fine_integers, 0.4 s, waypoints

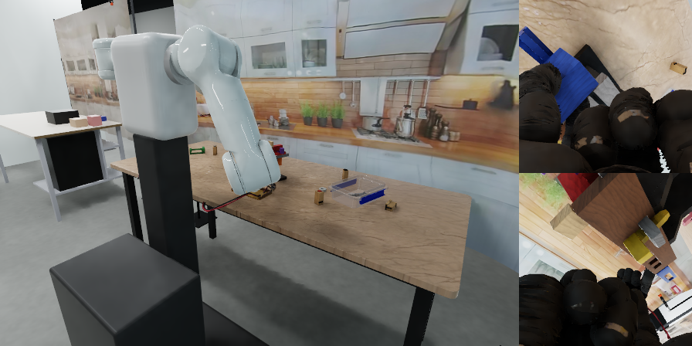R 378 -51 161, 73 36 -59, -44 -42 -80, 68, tips -31 -111 196, -30 -195 196, 6 -121 123, 17 -127 123, 27 -118 106. L 554 164 172, 26 -11 -96, -32 -95 2, 28, tips -5 117 196, -12 159 200, 3 115 136, 20 117 137, 34 114 113. Camera -528 -766 485, 75 57 -34, 60 -80 0
37817,-5123,16062,-20511,10285,-7065,6844,-3071,-11059,19604,-3015,-19499,19561,565,-12112,12349,1744,-12664,12332,2734,-11845,10564,55405,16431,17171,30050,-4840,4212,2819,-518,11741,19599,-1211,15900,20005,319,11477,13611,2027,11697,13698,3353,11376,11272

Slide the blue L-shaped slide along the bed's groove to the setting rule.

37814,-5124,16058,-20515,10289,-7065,6987,-3065,-11061,19603,-2944,-19421,19570,562,-12113,12344,1741,-12663,12327,2734,-11845,10563,55247,15084,17082,30090,-4891,4207,0,-560,11727,19598,-1230,15929,20015,311,11480,13599,2027,11697,13697,3348,11379,11263
